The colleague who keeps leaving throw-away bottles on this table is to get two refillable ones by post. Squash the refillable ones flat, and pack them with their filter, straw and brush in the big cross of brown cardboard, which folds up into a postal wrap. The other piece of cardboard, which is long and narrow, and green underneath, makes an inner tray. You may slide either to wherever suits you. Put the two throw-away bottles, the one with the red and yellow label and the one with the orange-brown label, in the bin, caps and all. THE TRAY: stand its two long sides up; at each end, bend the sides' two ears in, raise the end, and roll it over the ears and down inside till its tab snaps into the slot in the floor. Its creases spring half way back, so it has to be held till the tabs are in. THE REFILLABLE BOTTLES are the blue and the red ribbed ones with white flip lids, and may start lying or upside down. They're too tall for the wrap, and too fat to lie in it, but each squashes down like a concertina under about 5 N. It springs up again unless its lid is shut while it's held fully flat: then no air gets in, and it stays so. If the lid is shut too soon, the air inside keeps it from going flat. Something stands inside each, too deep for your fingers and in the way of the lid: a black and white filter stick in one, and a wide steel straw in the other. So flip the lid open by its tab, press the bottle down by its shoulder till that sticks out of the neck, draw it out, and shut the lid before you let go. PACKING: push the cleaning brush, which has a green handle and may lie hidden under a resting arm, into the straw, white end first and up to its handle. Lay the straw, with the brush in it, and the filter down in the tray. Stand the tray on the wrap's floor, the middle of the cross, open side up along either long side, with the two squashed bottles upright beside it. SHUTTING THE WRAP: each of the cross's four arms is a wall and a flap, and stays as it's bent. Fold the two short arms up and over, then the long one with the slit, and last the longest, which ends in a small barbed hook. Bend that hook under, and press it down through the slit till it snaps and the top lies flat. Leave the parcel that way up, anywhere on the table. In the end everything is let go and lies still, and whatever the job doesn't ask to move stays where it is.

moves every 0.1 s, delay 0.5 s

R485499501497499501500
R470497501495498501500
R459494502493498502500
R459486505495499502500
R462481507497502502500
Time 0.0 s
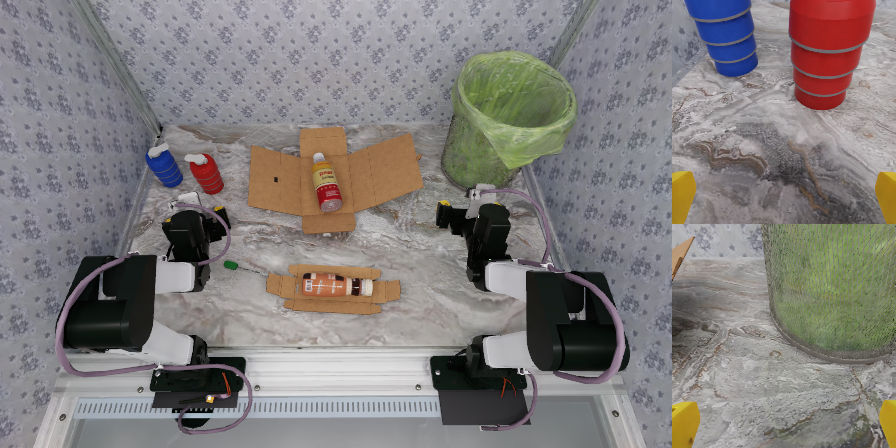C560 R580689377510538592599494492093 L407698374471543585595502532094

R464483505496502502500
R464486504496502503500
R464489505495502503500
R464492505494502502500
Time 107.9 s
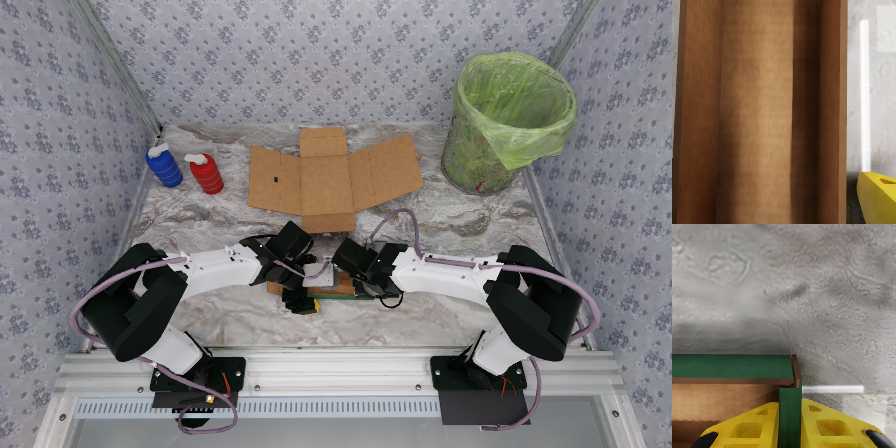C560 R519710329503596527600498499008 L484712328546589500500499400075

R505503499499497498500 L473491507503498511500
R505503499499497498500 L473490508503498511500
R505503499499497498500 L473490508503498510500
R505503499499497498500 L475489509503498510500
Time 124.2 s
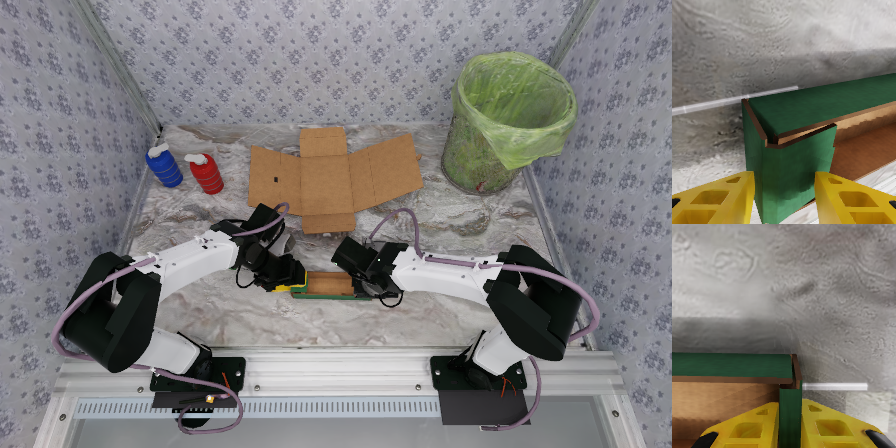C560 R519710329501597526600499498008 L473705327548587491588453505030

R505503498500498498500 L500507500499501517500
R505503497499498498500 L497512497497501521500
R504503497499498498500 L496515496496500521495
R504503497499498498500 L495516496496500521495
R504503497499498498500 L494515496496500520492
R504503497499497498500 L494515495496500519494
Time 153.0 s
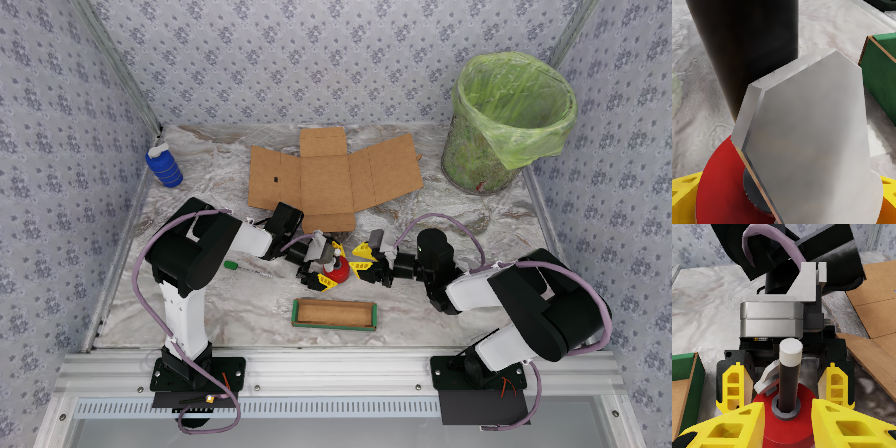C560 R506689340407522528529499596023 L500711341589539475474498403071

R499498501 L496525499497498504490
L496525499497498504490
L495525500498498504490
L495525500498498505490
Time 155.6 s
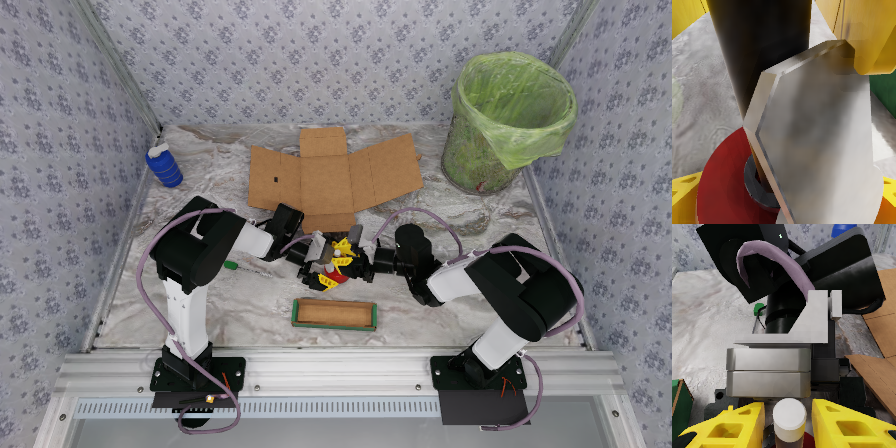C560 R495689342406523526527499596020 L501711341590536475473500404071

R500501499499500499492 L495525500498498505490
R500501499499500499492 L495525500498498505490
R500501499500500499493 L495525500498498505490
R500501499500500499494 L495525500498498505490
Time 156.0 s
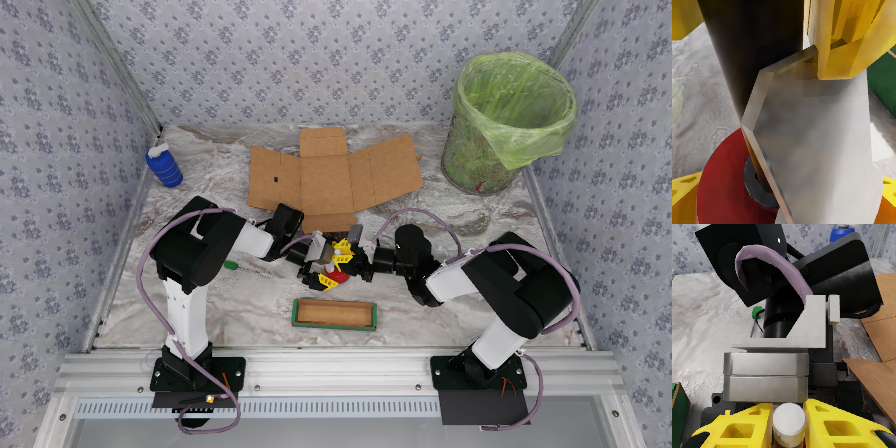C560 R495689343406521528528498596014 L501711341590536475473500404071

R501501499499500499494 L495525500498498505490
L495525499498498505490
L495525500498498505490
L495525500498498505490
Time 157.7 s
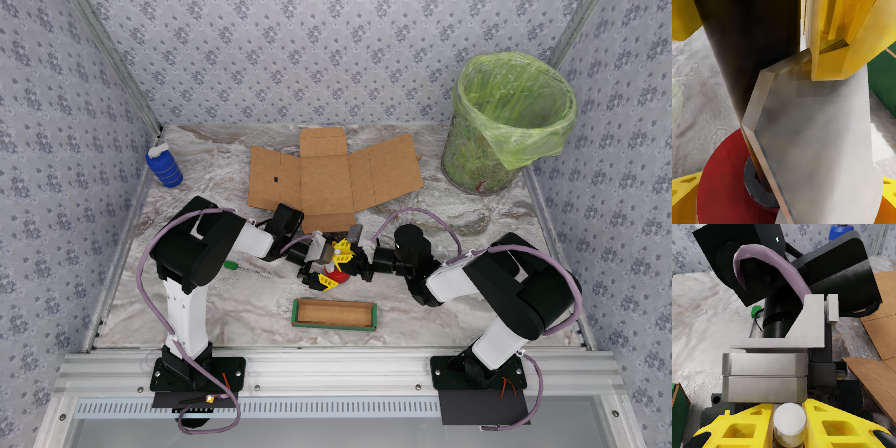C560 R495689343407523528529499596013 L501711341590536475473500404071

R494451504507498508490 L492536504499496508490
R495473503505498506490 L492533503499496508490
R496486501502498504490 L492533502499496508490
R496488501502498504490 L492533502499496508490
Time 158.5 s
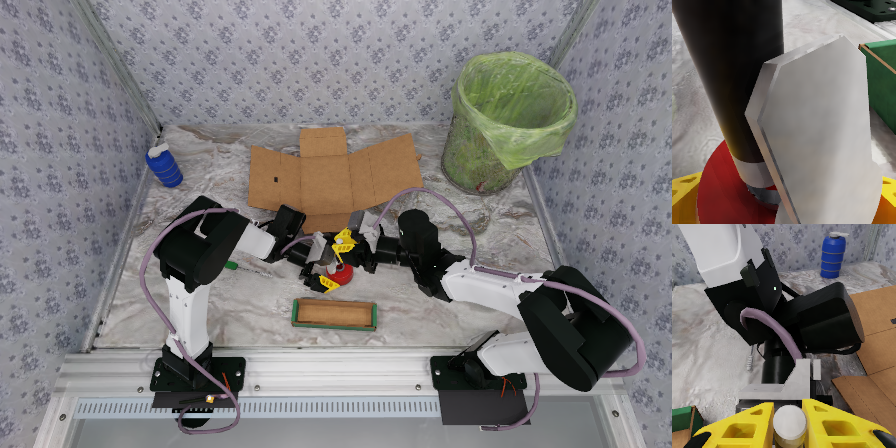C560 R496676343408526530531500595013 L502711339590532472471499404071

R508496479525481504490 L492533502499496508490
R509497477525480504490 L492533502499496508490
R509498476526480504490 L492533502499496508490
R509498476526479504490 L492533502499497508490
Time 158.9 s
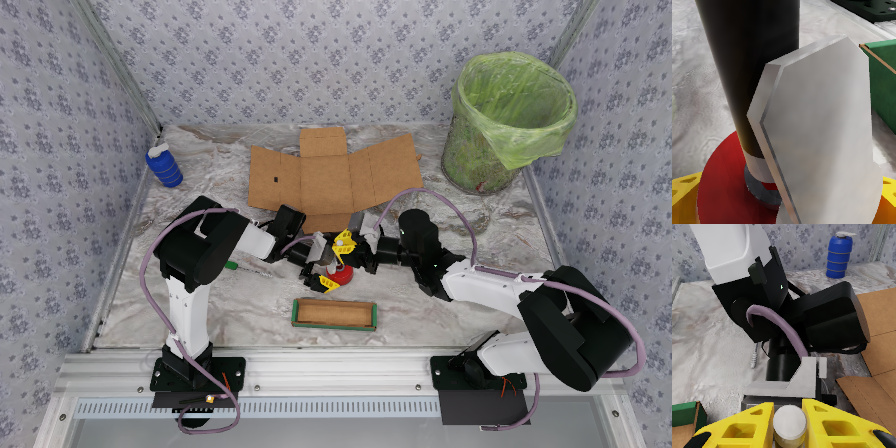C560 R496675342406524525525495597013 L502711339590532472471499404071

R510499475526479504490 L492533502499497508490
R510500475526479504490 L492533502499496508490
R511503475525479504490 L493533503500496507490
R512504474524479503490 L493533503500496507490
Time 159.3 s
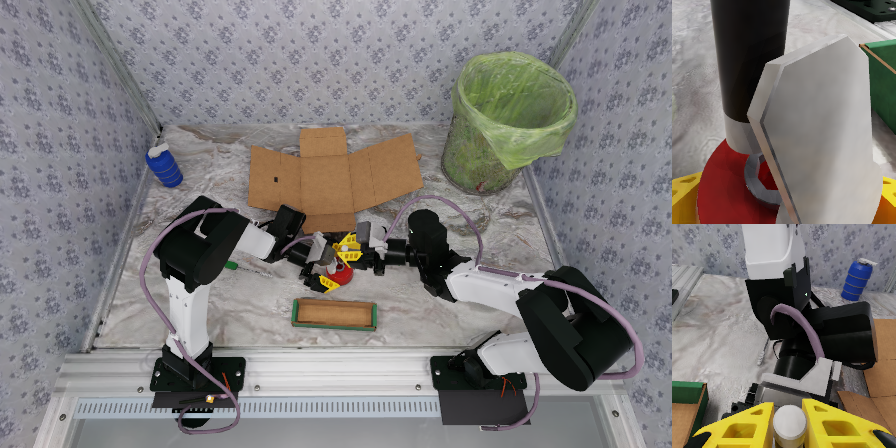C560 R499675338403519515511478597013 L502711339590532472471499404071

R509505478517484502490 L492533502499497508490
R509507478514485501490 L492533502499497508490
R509505480514486502490 L492533502500497508490
R510503481513486502490 L493533503500497507490
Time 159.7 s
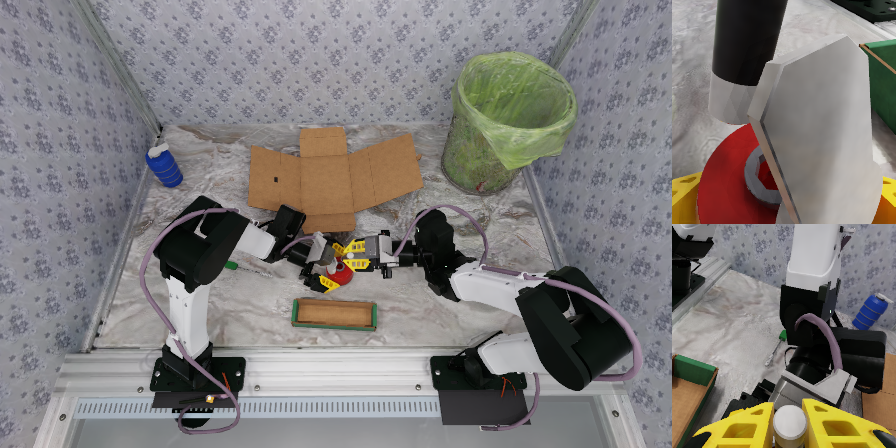C560 R501674334401515503496456590013 L502711339590532472471499404071

R507501485510489502490 L493533503500497507490
R506499486509490502490 L493533503500497507490
R506497488510489503490 L492533502500497508490
R507496488511489503490 L492533502500497508490
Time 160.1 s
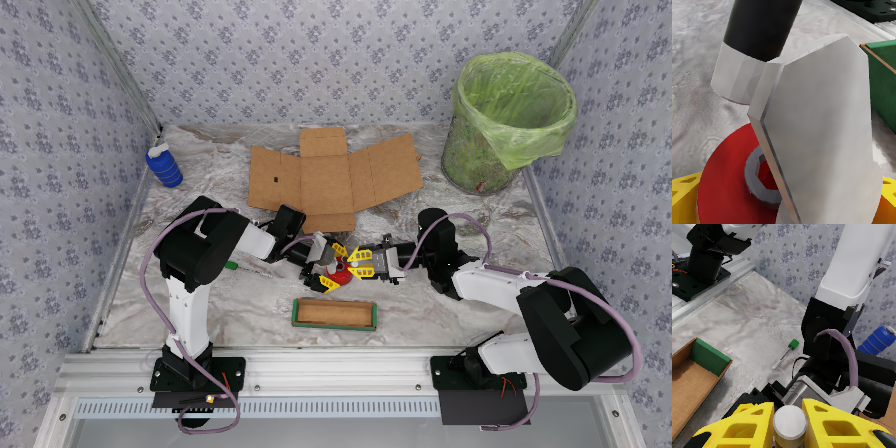C560 R503676329401515493485443581013 L502711339590532472471499404071

R507497488511489503490 L492533502500497508490
R505497488508491503490 L493533503500497507490
R504497490504493503490 L493533503500497507490
R503496493502494503490 L493533503500497507490
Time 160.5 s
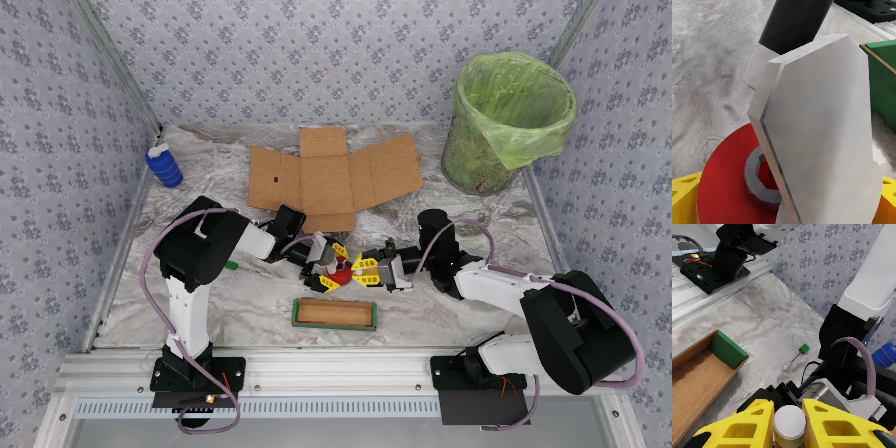C560 R505677326402517487479436574013 L502711339590532472471499404071

R502494495501495503490 L492533502500497508490
R502493496501496504490 L492533502500497508490
R502494496500496504490 L492533502500497508490
R501495496500497503490 L493533503500497507490
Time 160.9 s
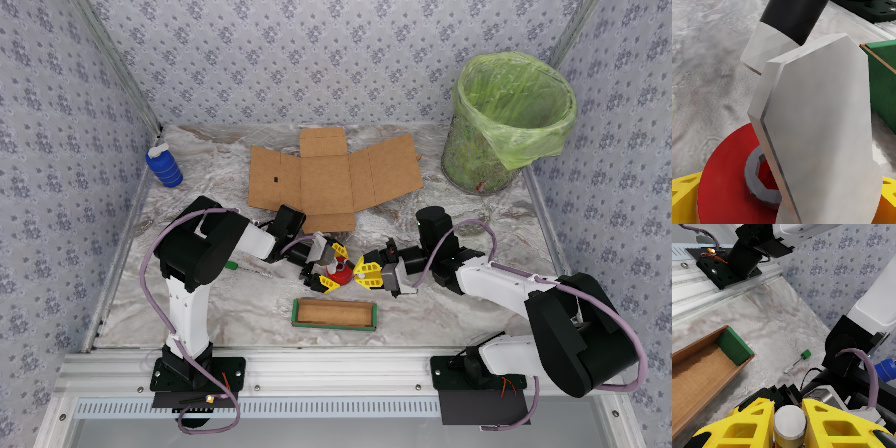C560 R506678324403518482474430567013 L502711339590532472471499404071

R501497497500498502490 L492533503500497507490
R500498498 L492533503500497507490
L492533502500497508490
L492533502500497508490
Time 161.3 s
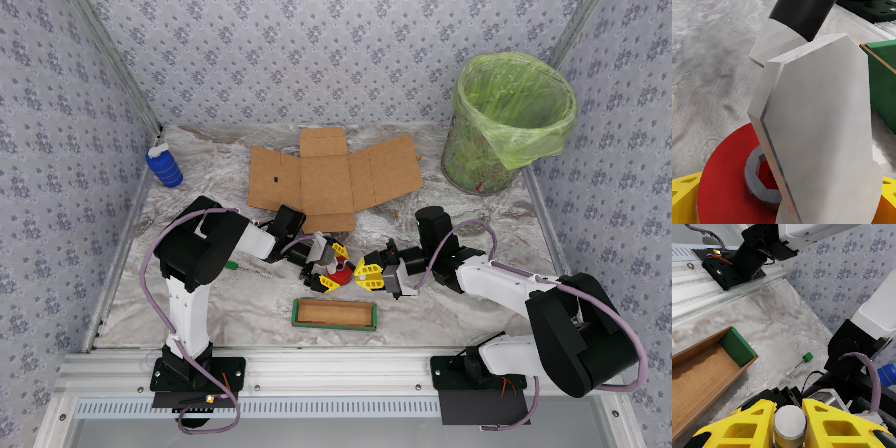C560 R507677324404518480474429566013 L502711339590532472471499404071

L492533503500497507490
L493533503500497507490
R494498488 L493533503500497507490
R488497474 L492533503500497507490
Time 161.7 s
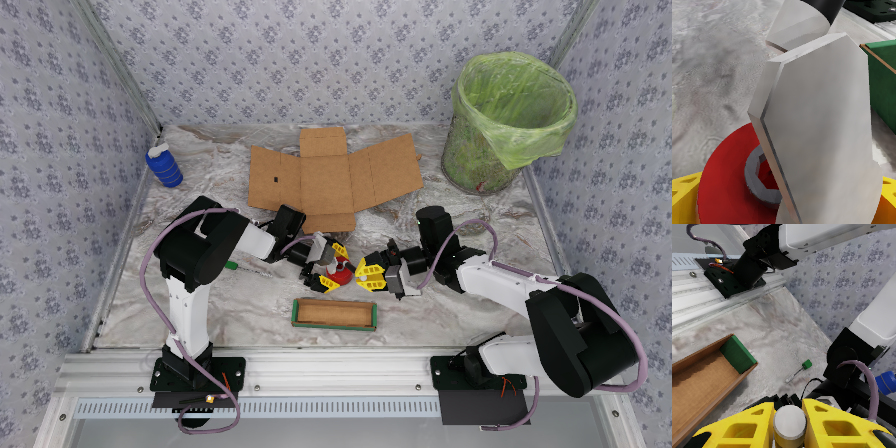C560 R507676323404516478474429565013 L502711339590532472471499404071

R477503470 L492533502500497508490
R469511477499503498490 L492533502500497508490
R475511495498506498490 L492533502500497508490
R486510507499508498490 L493533503500497507490
R490510522499509498490 L493533503500497507490
R488512530498507498490 L492533503500497507490
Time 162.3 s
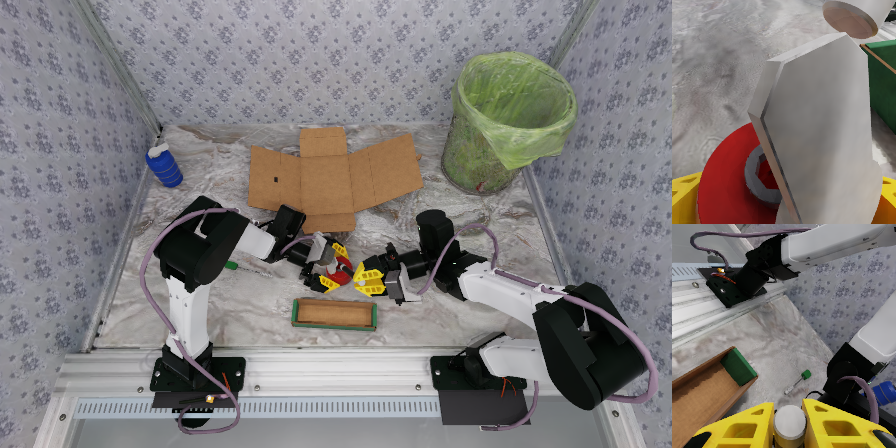C560 R504674315405514474472427563013 L502711339590532472471499404071

R484513538498507497490 L492533502500497508490
R481506543501506499490 L492533502500497508490
R486502532503505500490 L492533502500497508490
R492503520502504500490 L493533503500497507490
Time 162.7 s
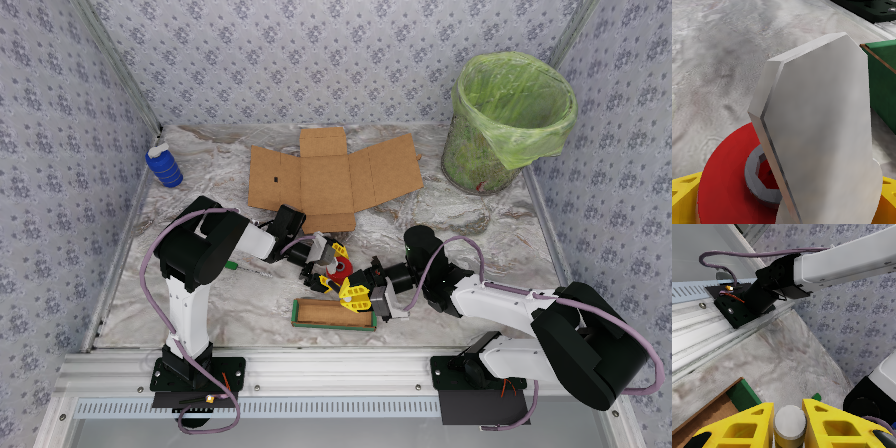C560 R498675312405514473472427562013 L502711339590532472471499404071

R504505513502503499490 L493533503500497507490
R512506515501503499490 L493533503500497507490
R518506516 L492533502500497508490
R519505513 L492533502500497508490
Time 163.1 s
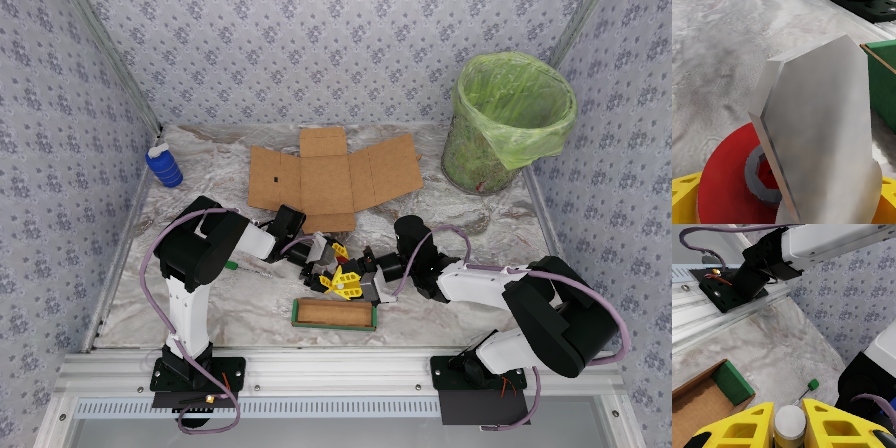C560 R494677322404515476472430565013 L502711339590532472471499404071

R512504506 L492533502500497508490
R511506504 L493533503500497507490
R510508503 L492533503500497507490
R510508503 L493533503500497507490
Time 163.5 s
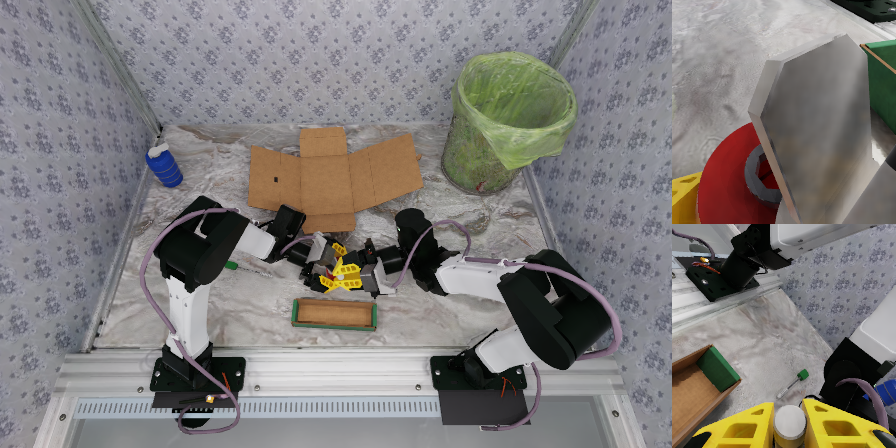C560 R497678326403515479475429565013 L502711339590532472471499404071

R508510503 L492533502500497508490
R506512501 L492533502500497508490
R504513501 L492533502500497508490
R504515501497500498490 L493533503500497507490
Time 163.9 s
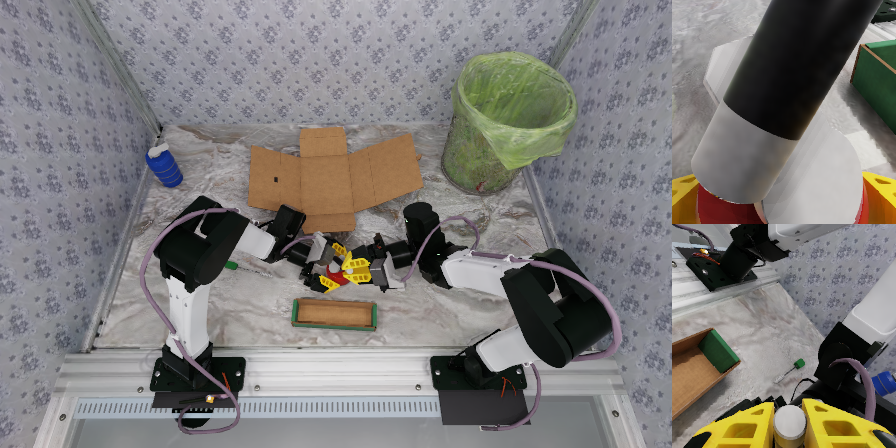C560 R501678328403515479475428564013 L502711339590532472471499404071

R504517502497500498490 L493533503500497507490
R504519502496500498490 L493533503500497507490
R503517501496500497490 L492533502500497508490
R501515500496500497490 L492533502500497508490
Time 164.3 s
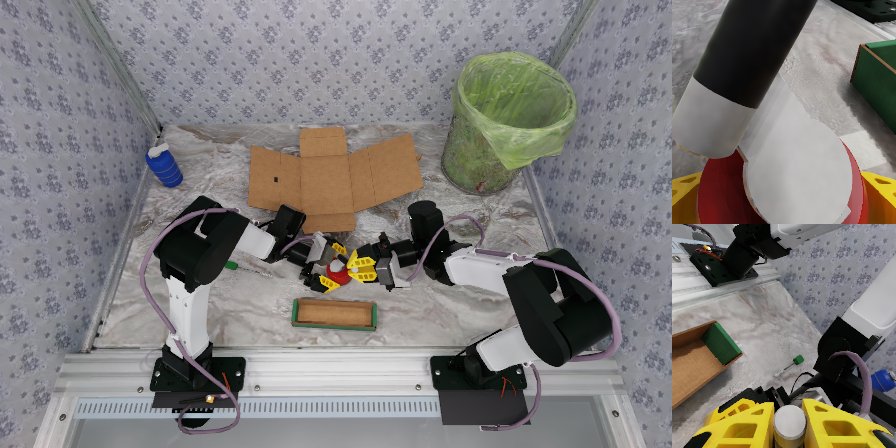C560 R503679329403515479475426563013 L502711339590532472471499404071

R501512499495500497490 L492533502500497508490
R501512499495500497490 L493533503500497507490
R501512499495500497490 L493533503500497507490
R501511499494500497490 L493533503500497507490
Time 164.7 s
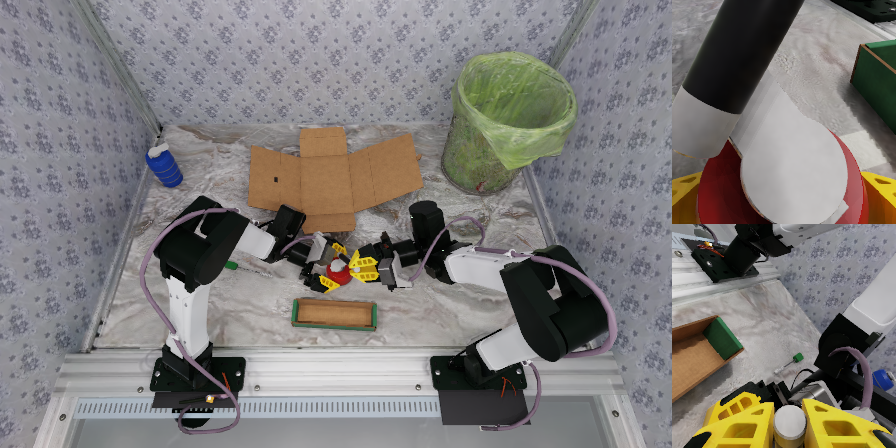C560 R504680330403514479476426562013 L502711339590532472471499404071

R500510499495500498490 L492533502500497508490
R500507499496500498490 L492533502500497508490
R500504499497500499490 L492533502500497508490
R500503498 L493533503500497507490
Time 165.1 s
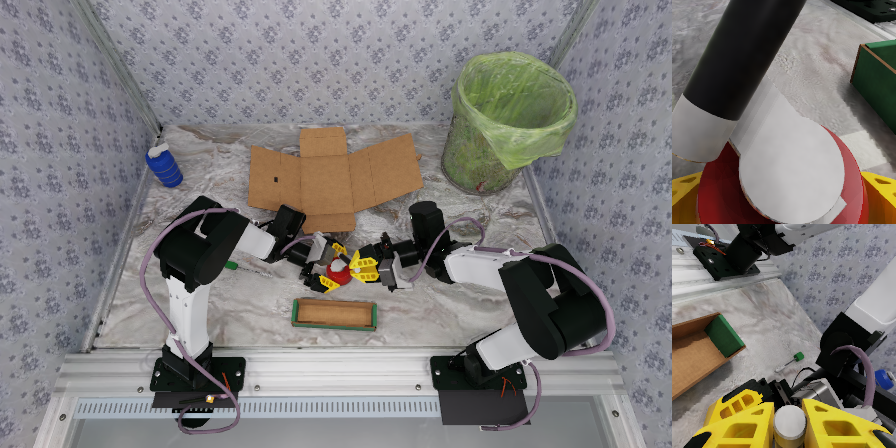C560 R504681329403515479475425561013 L502711339590532472471499404071

R500502498 L493533503500497507490
R500502498 L493533503500497507490
R500502499 L492533502500497508490
R500502499 L492533502500497508490
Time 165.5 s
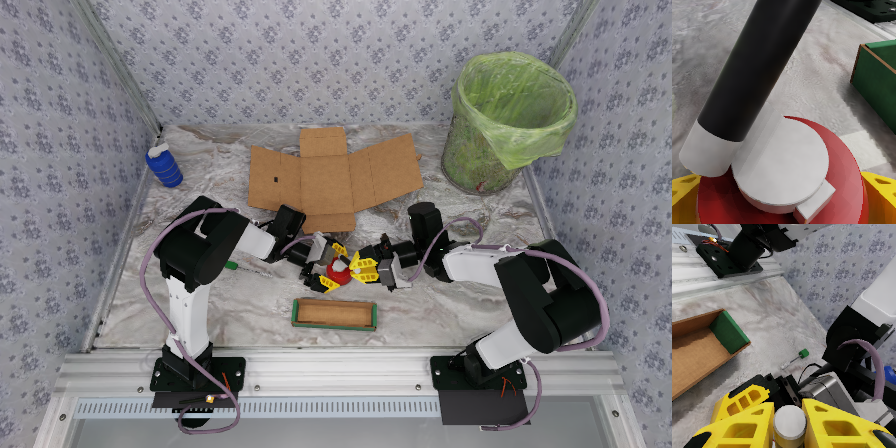C560 R504683330403515479474427563013 L502711339590532472471499404071

R500501499 L492533502500497508490
L493533503500497507490
L493533503500497507490
L493533503500497507490
L492533502500497508490
R500501499 L492533502500497508490
L492533502500497508490
R500501498 L493533503500497507490
R501501498 L493533503500497507490
R501502498 L493533503500497507490
R501502498 L492533502500497508490
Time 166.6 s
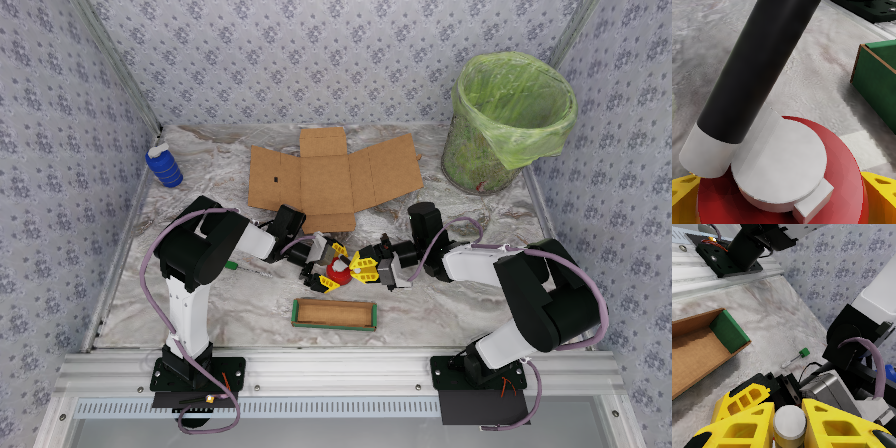C560 R504683330403515479475427564013 L502711339590532472471499404071

R501488498 L492533502500497508490
R501474498 L492533502500497508490
R501461498 L493518503500497507490
R500450499 L494504503500497507490
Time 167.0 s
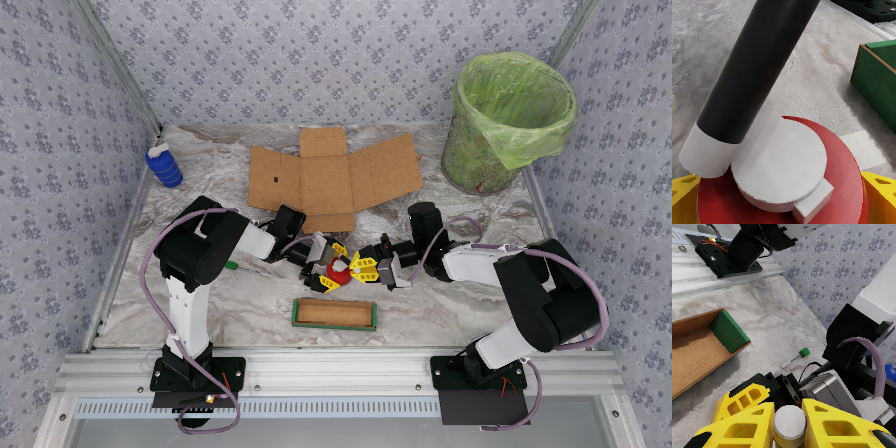C560 R504683330403515479475427564013 L502711339590532472471499404071

R499458502505500502490 L494499503500497507490
R498469503507500503490 L494495503499497507490
R499481502507500503490 L495495503499497506490
R499483503509500503490 L497493503500498503490
R498482504511499504490 L498490503
R498481504511499504490 L499488503
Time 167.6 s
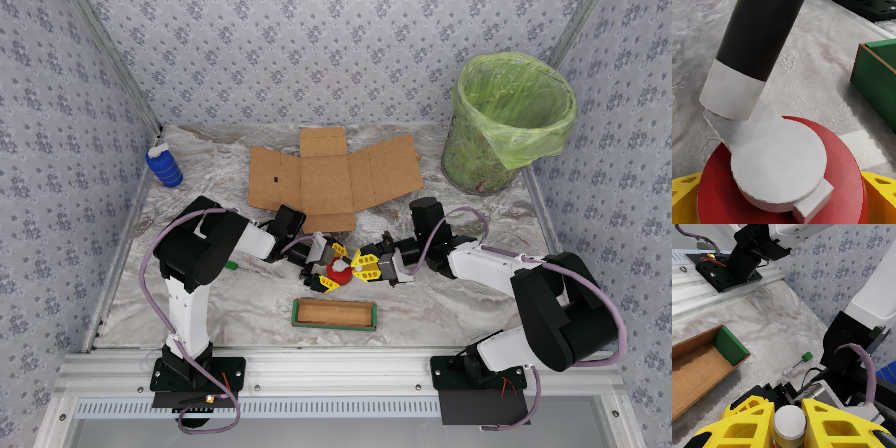C560 R505675329404517478473433570013 L502710340590534473472499404071

R498482505512499504490 L500485503
R498485504510499504490 L501483503502501497490
R499492502507500502490 L502483504502501496490
R500498501503500501490 L503484504503502495490
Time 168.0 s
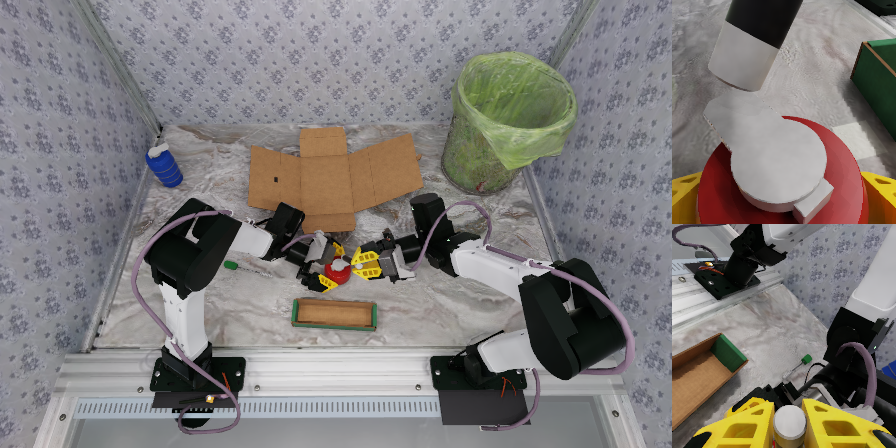C560 R505675328404517478472437572013 L500710339588540475474495403071

L504484505503502495490
L504484506504502494490
L504483506504502494490
L505483507504502494490
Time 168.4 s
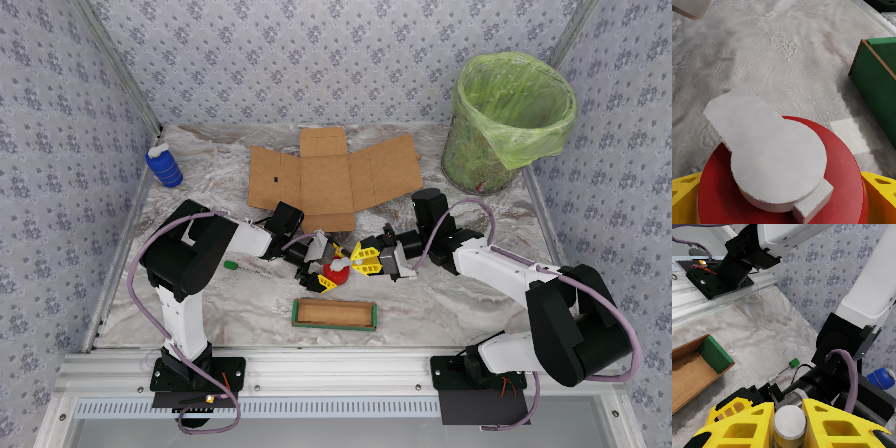C560 R504670329404516479474430567013 L499710339587543475476492403071

L505484506504502494490
L505486506504502494490
L503489504503502495490
L502492502502502496490
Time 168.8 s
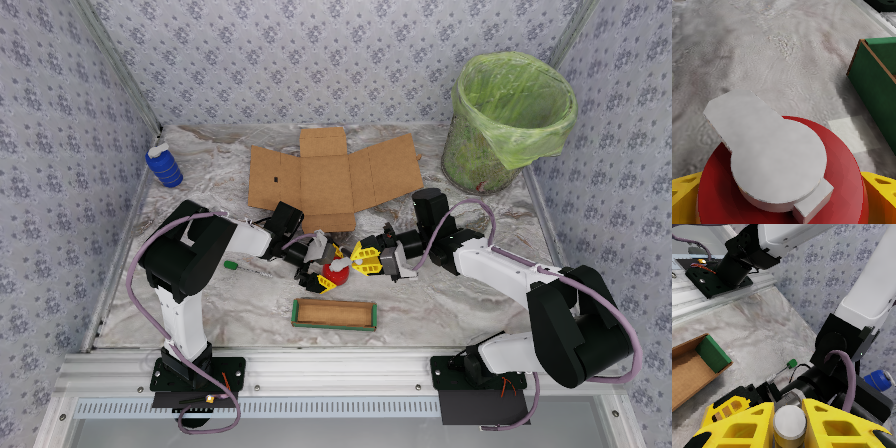C560 R504670329404516479474429566013 L499710338587543475476491403071

L501495501501501497490
L501497500
hold
hold
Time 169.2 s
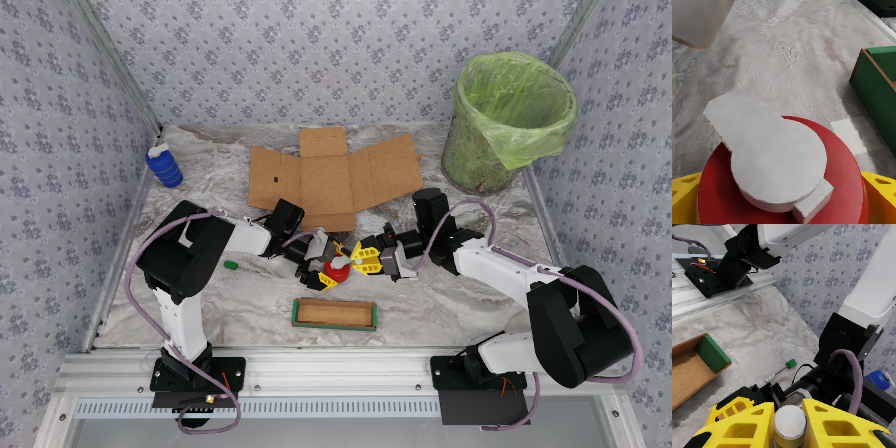C560 R504670329404516479474429565013 L500707340587542475475494403071

hold
hold
R498501498498505493490
R496501497497509487490
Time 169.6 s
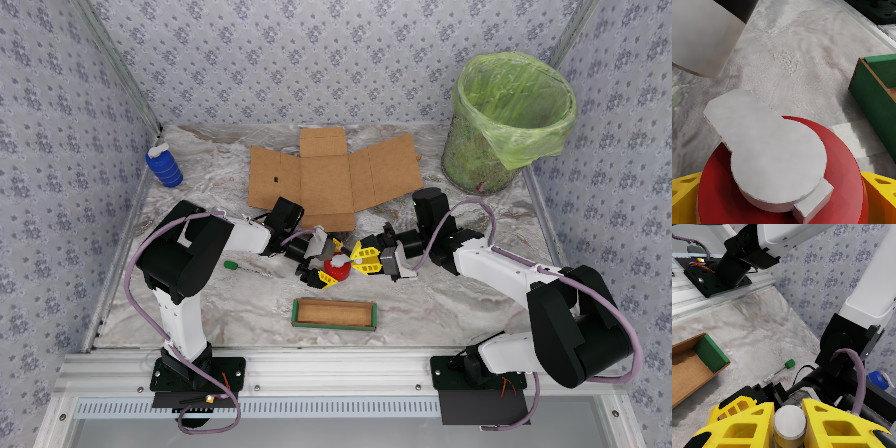C560 R504670330404516479474428565013 L500706340588540475474495403071

R496502495495513481490
R497505496493515477490
R500510497491518474490
R502515498489519472490
R503518497488519471490
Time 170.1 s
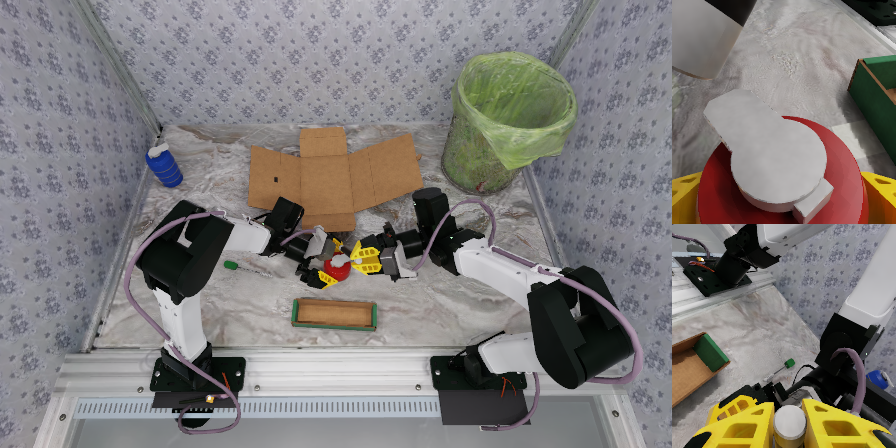C560 R504669329404518481473429565013 L500706340588540475474496403071

R504518498487519471490
R505518499488517474490 L496488506500498501490
R506516500489516476490 L494475513500495502490
R506516500490515478490 L491464519500493503490
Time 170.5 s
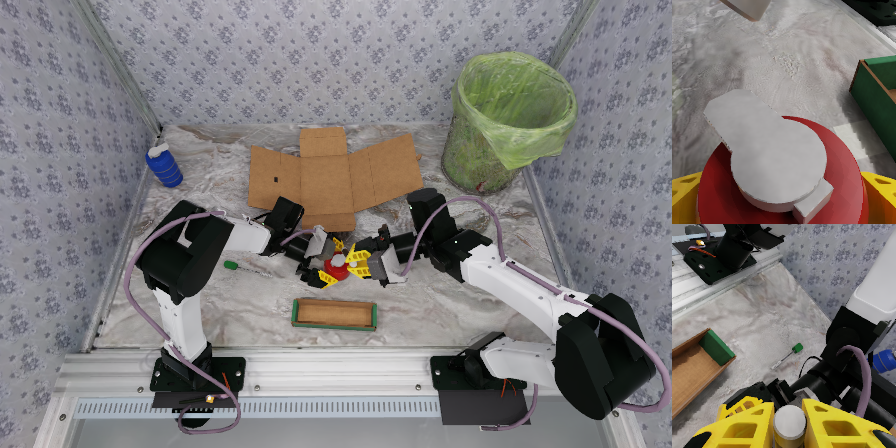C560 R502667326407535490468435569013 L501705340588539475474496403071

R506514501493512483490 L493472516499495503490
R504515501492511483490 L494480520497493506490
R502517501492512482490 L493488523493491509490
R499515501492512481490 L492488529493489511490
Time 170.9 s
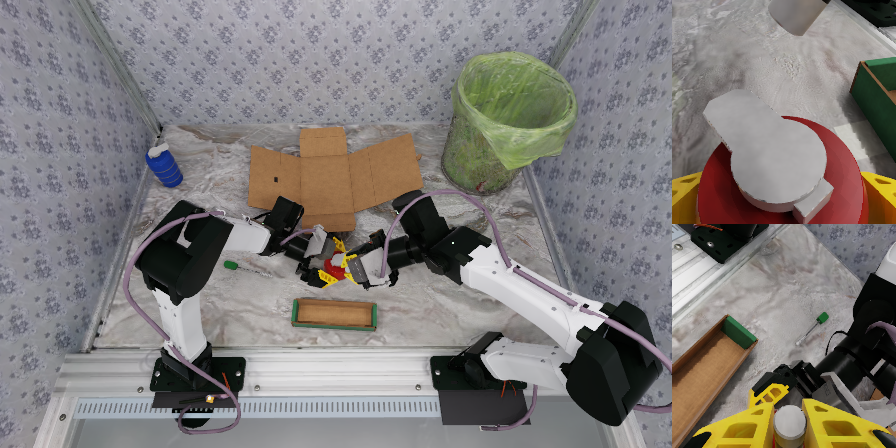C560 R501670324416554497464449579013 L500703341589539476475498403071

R498515500492512480490 L493489539494487512490
R499516501492513479490 L495493544495486512490
R499517501492513479490 L496500545494486512490
R503516501494511483490 L495511531493489511490
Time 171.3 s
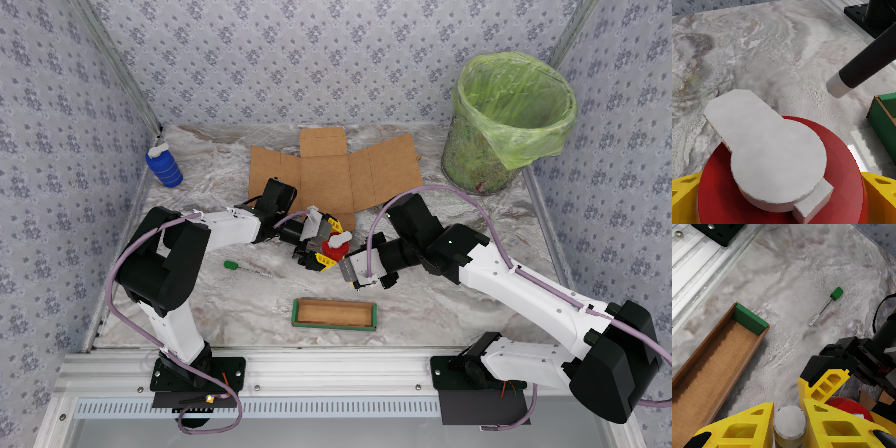C560 R500671324423564500465458584013 L499691348591538482480501402071

R503517501495511483490 L495523532491488512490
R501517500496511481490 L496531536489487513490
R497516499496512480490 L497530547490485513490
R500514501497510484490 L496527537492488511490
